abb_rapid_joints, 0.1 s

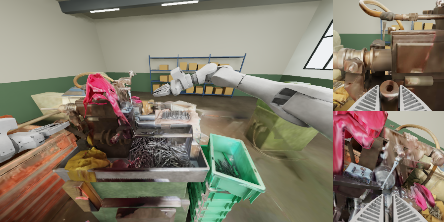R joints 40 -42 -77 -82 53 -8 52, 649 101 190, 18 91 -38, 90 0 43, 12. L joints 102 33 -70 -126 -61 28 -22, 463 576 78, 98 0 -17, 0 -100 0, 29. Base. Camera 57 24 359, 89 1 -45, 1 -100 0
T_ROB_R: MoveAbsJ [39.8,-42.4,-77.1,-81.5,52.6,-8.4,51.8], vmax, fine, tool0;
T_ROB_R: g_MoveTo 12.1;
T_ROB_L: MoveAbsJ [102.3,32.9,-69.8,-125.6,-61.1,28.5,-21.8], vmax, fine, tool0;
T_ROB_L: g_MoveTo 28.8;
Set_base [0.0,0.0,0.0];

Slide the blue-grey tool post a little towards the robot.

T_ROB_R: g_MoveTo 12.6;
T_ROB_L: MoveAbsJ [102.3,32.1,-69.5,-125.6,-60.7,27.7,-22.4], vmax, fine, tool0;
T_ROB_L: g_MoveTo 0.0;
Set_base [-0.1,0.1,0.0];
